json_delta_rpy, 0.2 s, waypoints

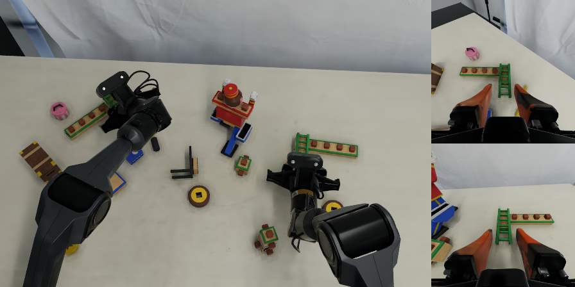R 426 -231 47, 87 -10 -49, -11 -99 1, 50. L 545 220 74, 49 50 -71, 70 -71 -2, 46. Camera -17 -42 989, 46 2 -89, 4 -100 0

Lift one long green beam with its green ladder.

{"right": {"position": {"x": 3.1, "y": -0.3, "z": -3.1}, "rotation": {"roll": 0.2, "pitch": 0.3, "yaw": 0.0}, "grip": 0.49}, "left": {"rotation": {"roll": 0.0, "pitch": 0.1, "yaw": 0.1}}}
